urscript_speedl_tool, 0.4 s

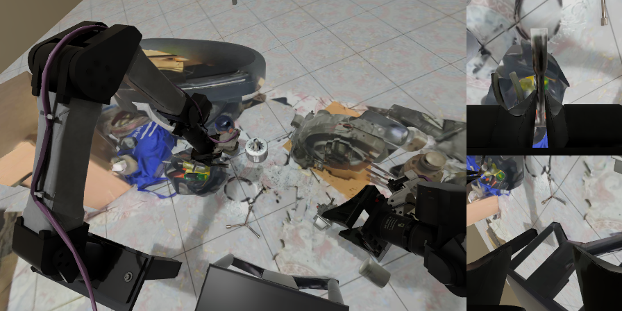R 168 536 99, -48 71 51, 57 70 -43, 76. L -173 624 328, 32 93 -17, -16 -12 -98, 10. Camera 821, -13 86 49, 99 15 0

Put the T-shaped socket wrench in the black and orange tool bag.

speedl(in_tool([0.000, 0.000, 0.000, 0.00, 0.00, 0.00]), a=5) # right
rq_move(32) # right
speedl(in_tool([-0.078, -0.031, -0.070, -0.13, 0.00, 0.26]), a=5) # left
rq_move(255) # left
